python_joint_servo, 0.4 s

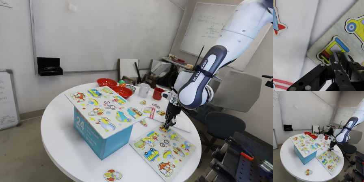R joints -18 47 0 -128 -11 175 -51, 469 -131 26, -1 0 -100, -69 72 1, 11. Camera 254 499 485, 56 -72 -42, -69 -68 24
arm.servo_j([-0.313, 0.826, 0.002, -2.230, -0.186, 3.047, -0.883])
arm.gripper.move(0.011)

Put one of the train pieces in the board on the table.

arm.servo_j([-0.314, 0.834, 0.002, -2.226, -0.186, 3.057, -0.887])
arm.gripper.move(0.000)
